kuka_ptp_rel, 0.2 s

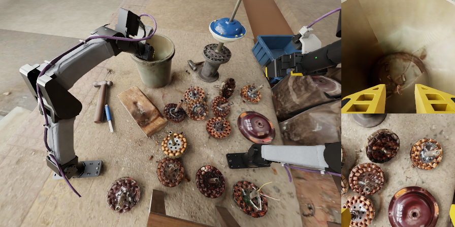R joints -12 78 98 -83 -5 -12, 277 -445 315, 46 -1 -89, 1 -100 1, 93. L joints -33 131 130 -39 -2 -1, 526 69 230, 67 -38 -64, -51 -86 -2, 25. Camera -33 -5 617, 45 -5 -89, -5 -100 3

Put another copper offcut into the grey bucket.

L: PTP_REL {A1 -0.04, A2 0.03, A3 0.11, A4 -0.04, A5 -0.12, A6 -0.15}
L: GRIP(26.0)
